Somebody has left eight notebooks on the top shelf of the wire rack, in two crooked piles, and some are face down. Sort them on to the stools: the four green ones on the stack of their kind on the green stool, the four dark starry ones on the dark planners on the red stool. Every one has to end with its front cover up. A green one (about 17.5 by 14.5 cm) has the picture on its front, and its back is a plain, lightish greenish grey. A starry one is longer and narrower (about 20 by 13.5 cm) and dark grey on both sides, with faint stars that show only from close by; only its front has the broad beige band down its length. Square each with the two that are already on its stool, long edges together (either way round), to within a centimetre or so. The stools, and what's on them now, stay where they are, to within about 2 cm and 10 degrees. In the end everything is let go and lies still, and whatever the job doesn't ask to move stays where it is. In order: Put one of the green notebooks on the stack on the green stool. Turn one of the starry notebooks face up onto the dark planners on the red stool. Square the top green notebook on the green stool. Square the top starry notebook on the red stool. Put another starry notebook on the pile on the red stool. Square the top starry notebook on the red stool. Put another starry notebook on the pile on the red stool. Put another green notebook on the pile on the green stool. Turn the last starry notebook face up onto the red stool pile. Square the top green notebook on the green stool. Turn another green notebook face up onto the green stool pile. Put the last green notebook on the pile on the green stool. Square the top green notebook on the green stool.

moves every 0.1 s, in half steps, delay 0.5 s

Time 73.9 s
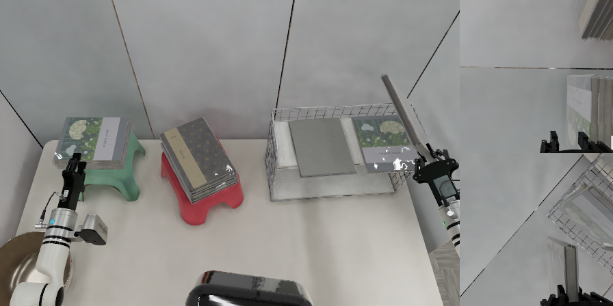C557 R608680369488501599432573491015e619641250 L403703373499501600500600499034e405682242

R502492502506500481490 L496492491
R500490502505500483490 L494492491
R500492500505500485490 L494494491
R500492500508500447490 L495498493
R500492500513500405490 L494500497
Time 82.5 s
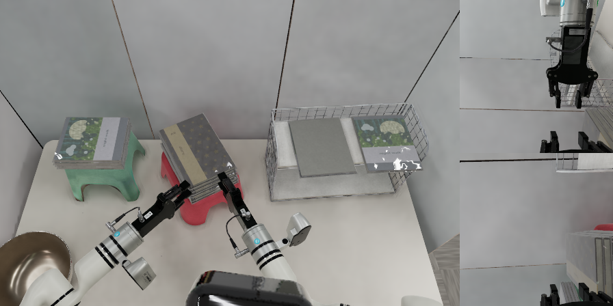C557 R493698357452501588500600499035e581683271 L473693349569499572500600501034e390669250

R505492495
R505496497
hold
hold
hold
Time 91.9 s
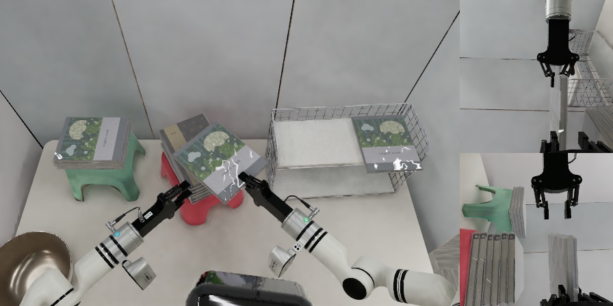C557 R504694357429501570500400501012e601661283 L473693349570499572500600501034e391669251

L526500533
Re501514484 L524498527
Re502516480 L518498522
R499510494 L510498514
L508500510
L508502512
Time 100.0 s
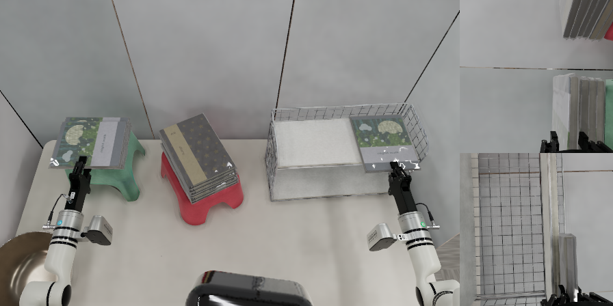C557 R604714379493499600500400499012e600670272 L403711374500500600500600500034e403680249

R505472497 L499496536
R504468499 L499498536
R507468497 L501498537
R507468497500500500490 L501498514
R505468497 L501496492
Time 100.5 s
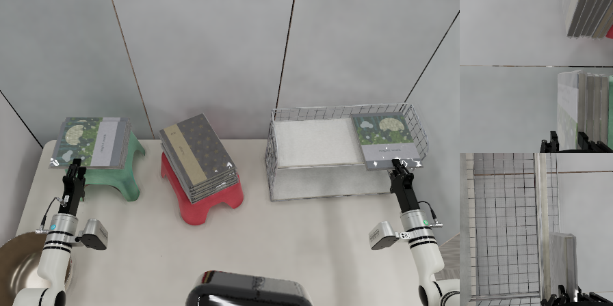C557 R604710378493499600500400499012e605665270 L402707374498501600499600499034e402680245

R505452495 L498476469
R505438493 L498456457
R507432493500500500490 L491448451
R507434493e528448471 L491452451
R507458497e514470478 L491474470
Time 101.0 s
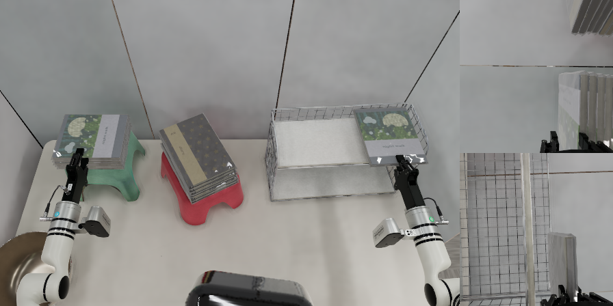C557 R604703378493499600501400499012e610658267 L402706379498501600500600499034e402680248

R503490496 L494498489
L496504499
R498496500
R498496500
R498496500
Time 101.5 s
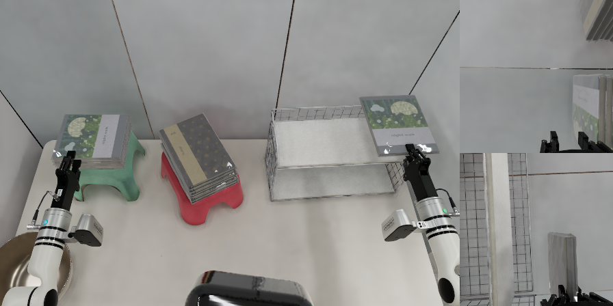C557 R605689376493500600501400500012e616649263 L402695369498501600500600499034e401678237

R500496500
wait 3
R440512507496490499490e496506511
R286540511493462503490e478530543
R111548489493426507490e453556579
R220522485497446506490e465540557
R210492440503442505490e454538561
R170486390506430499490e440540572
R253476408503446507490e454528551
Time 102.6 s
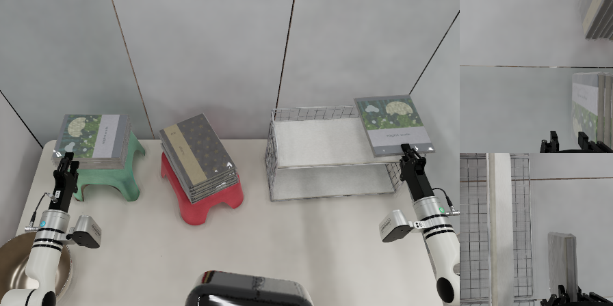C557 R588694377483503598499400503012e614650266 L402695369498501600500600499034e401678236

R385476448503474505490e473514527
R450496474502488500490e487506514
R469494482502492502490
hold
hold
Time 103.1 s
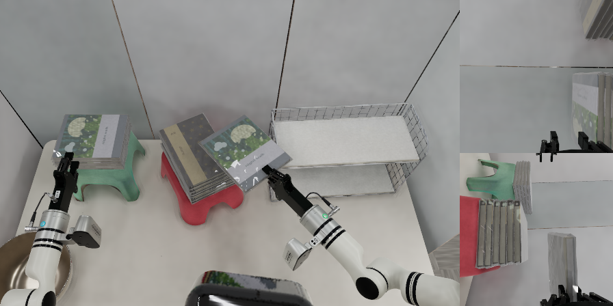C557 R510694360433501574500400501012e604659280 L402695369498501600500600499034e401678236

hold
hold
hold
hold
hold
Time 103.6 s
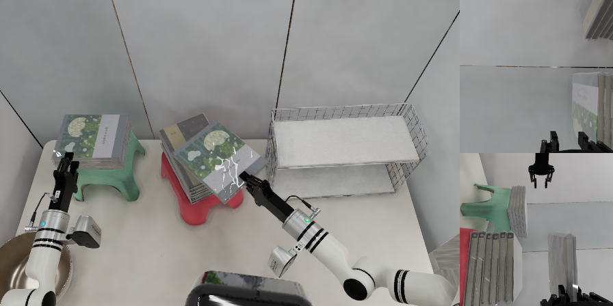C557 R504693357429500570500400500012e601661283 L402695369498501600500600499034e400677237

L522496502502506500500e493496505
L582488509504522501500e483490517
L653480510506544501500e470482533
L705472493508560501500e461474548
L725480462507568505500e460468554
L716492432503570505500e461464556
L683502412499564504500e466462553
L634508413497552504500e474468542
L574508440497532504500e485478526
L527502476500512502500e494490511
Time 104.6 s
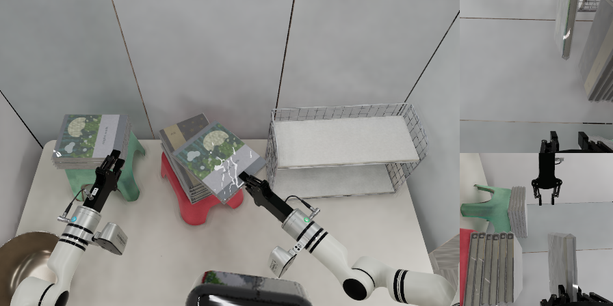C557 R504693357429500570500400500012e601661283 L443692367538497592501600503034e395673244

L507500495
hold
hold
hold
L512500512
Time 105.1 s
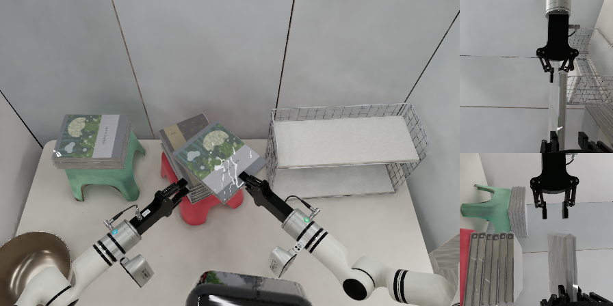C557 R504693357429500570500400500012e601661283 L472693350570500572500600500034e389667254

L524500527
L517498519
Re503512484 L517498515
Re504514480 L519500520
R502506498 L519498520
L510500512
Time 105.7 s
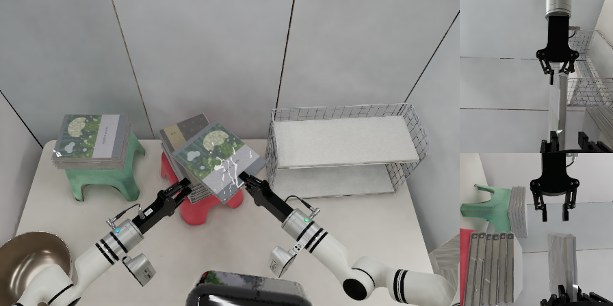C557 R504693357429500570500400500012e601661282 L475693352570500572500600500034e390667255

L508500510
L508502512
L510500512
Re503510484 L510500510
Re503510484 L508500510
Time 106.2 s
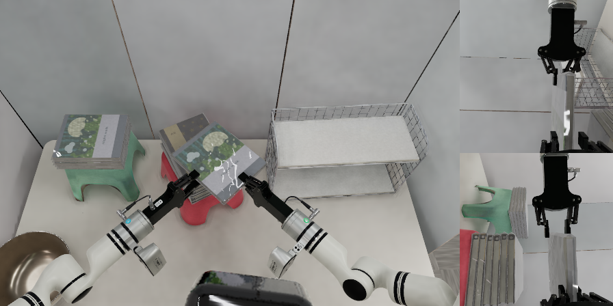C557 R504693357429500570500400500012e602662281 L479693356570500572500600500034e392670260

R500504498 L508500510
L507500507
L504500503500500500465
L500500502500500500465
L500500502500500500479
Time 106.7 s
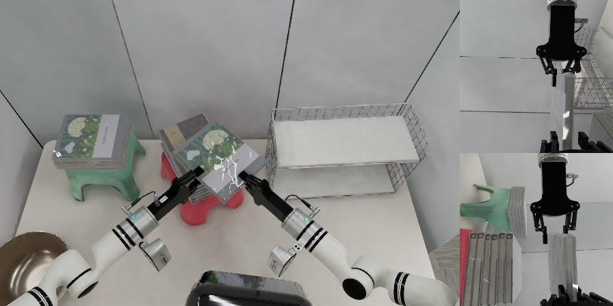C557 R504694357429500570500400500012e602663279 L481693359570500572500600500034e394671262

L500500502500500500488
L500500500500500500488
L498502500500500500488
R500500500498500500523 L498500500
R500500500498500500523 L500500500
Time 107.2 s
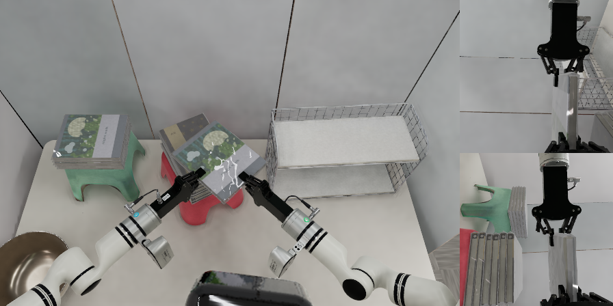C557 R504693357429500570500400500012e602664279 L482693360570499571500600501012e394671263

R500500500500500500518
hold
hold
hold
hold
hold
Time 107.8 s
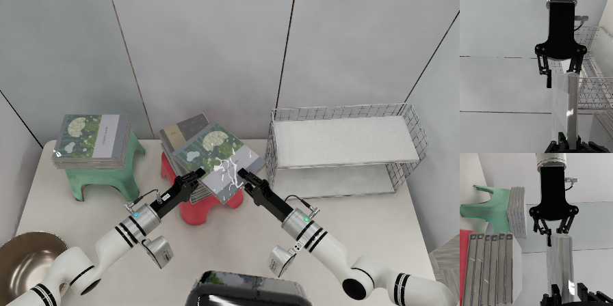C557 R504693357429500570501400500033e602664279 L482694360570500572500600500012e394671263

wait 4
L481502513500494500490e499500496
L435504543500478498490e502506488
L369512573500458498490e504510476
L309524585499444496490e506514467
L269536575497434495490e509516461
L249544549496430499490e511516461
L259546517494434499490e511514463
L300544494494446499490e510510469
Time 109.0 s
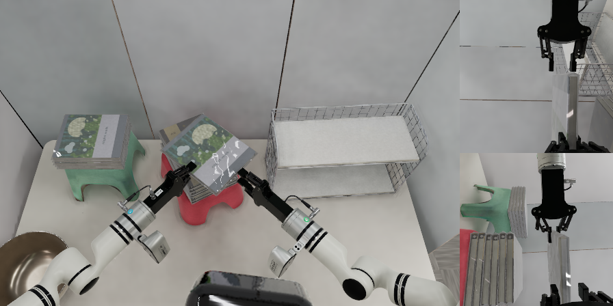C557 R504693357429500570500400500033e602664279 L462694371553498585501600502012e395673259

L376532487496468499490e507508483
L455514492498488500490e503502492
L494504497
hold
hold
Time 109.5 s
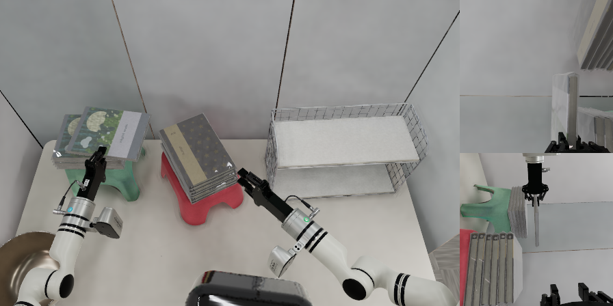C557 R504693357429500570500400500033e602664279 L405703379501500600500600500012e397676252

hold
L502512498
L505520497
L508522499
L506518503
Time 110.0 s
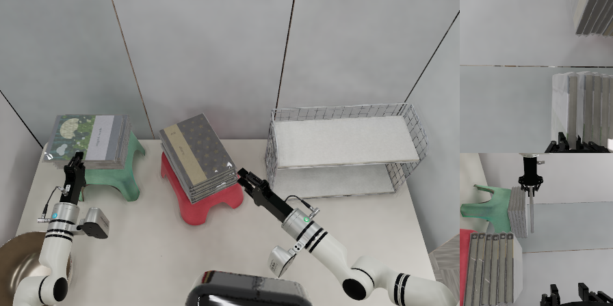C557 R504693357429500570500400500033e602664279 L402704378498500600500600500012e398676251

L504508503
L504502503
L504502501500502500523
L504502501500502500523
L502500502500502502519
hold
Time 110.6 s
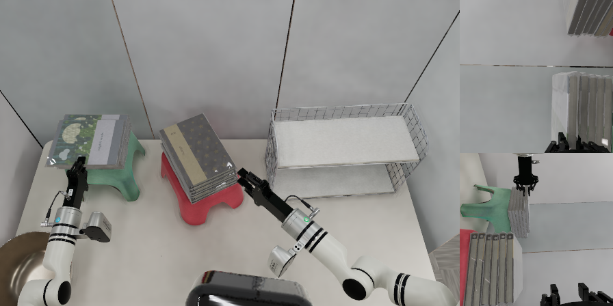C557 R504693357429500570500400500033e602664279 L402709377498500600500600500012e399677252

L502504500
hold
hold
L500502480
L499500459
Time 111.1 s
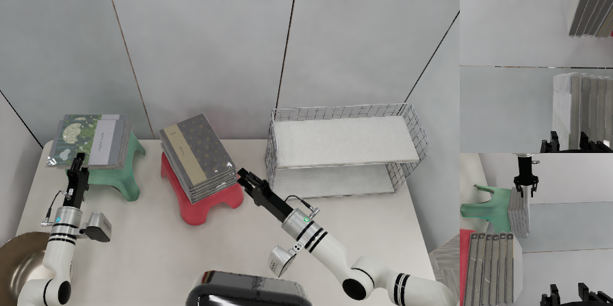C557 R504693357429500570500400500033e602664279 L403708378499500600500600500034e399677252

L494482456
L488460465498498500500
L487472495
L490496519
L500500533
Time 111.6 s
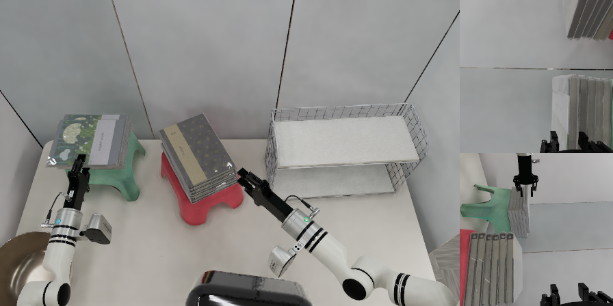C557 R504693357429500570500400500033e602664279 L404708373500500600500600500034e398676249

L500496535
L500498535
L500498535
L502498513
L502496490
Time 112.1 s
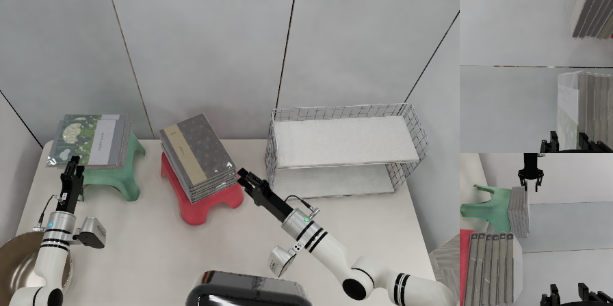C557 R504693357429500570500400500033e602664279 L402704374499501600500600499034e396675246

R517476485e523488476 L500470465
R532450467e542470459 L497444449
R544442461 L491436439
R547446464 L491442437
R530468479 L493468462
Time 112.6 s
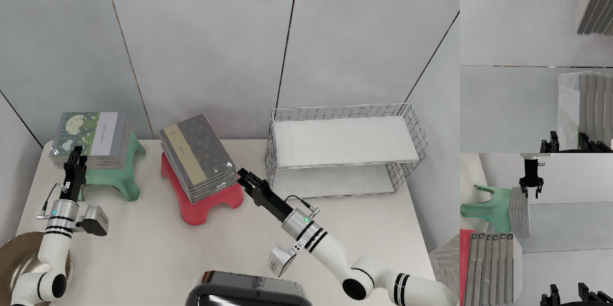C557 R504692356429500570500400500033e604661276 L403702378499501600500600499034e397675247

R513494494 L492498486
L496504497
hold
hold
hold
